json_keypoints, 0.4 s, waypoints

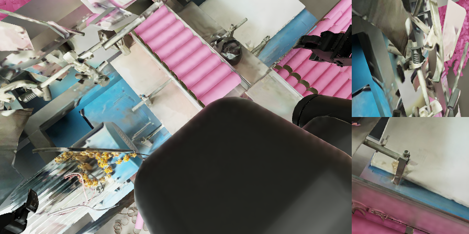R 138 -528 437, 41 -10 -91, -84 -43 -33, 68. L 359 428 454, 75 -33 -57, -38 -92 2, 107. Camera 143 14 1094, 14 -12 -98, -64 -77 0
{"right": {"points": [89.1, -515.5, 545.9, 175.4, -509.3, 451.9, 101.6, -546.8, 422.6]}, "left": {"points": [268.4, 467.7, 522.4, 334.1, 369.6, 455.1, 382.9, 487.3, 451.9]}}

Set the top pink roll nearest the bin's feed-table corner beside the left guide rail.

{"right": {"points": [58.8, -553.7, 486.3, 126.7, -550.7, 379.2, 48.4, -568.1, 360.6]}}
